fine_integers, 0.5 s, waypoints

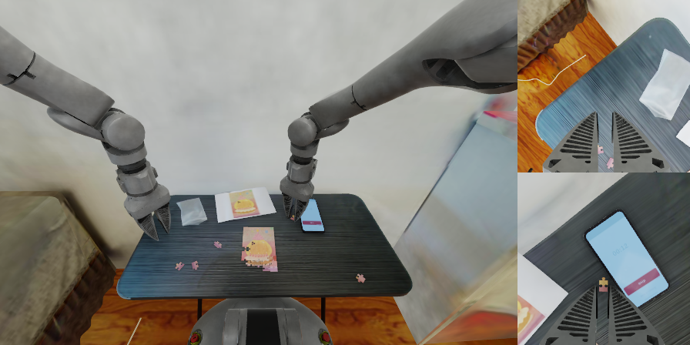R 389 -109 18, 1 0 -100, -58 -82 0, 19. L 286 304 59, 0 0 -100, 77 -64 0, 24. Base. Camera -112 23 576, 81 -2 -59, -1 -100 1
38934,-10950,1770,-29940,9497,-93,1887,28638,30446,5948,-28436,-13321,-95,2446,0,0,0

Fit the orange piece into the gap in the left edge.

38936,-10876,1540,-29928,9533,-103,1940,28549,30484,5906,-28415,-13344,-53,2396,-3,19,10
